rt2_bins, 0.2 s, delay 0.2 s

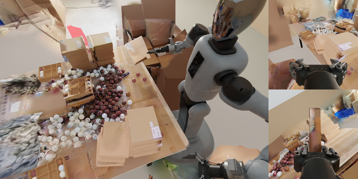R 213 -552 154, 99 -2 -10, -7 -84 -54, 45. L 297 462 334, 75 -29 -59, -37 -93 -2, 102. Camera 528 584 1138, -10 -60 -80, -99 17 -1

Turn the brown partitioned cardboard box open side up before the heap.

0 128 160 135 74 129 148 169 128 128 128 128 128 128 0
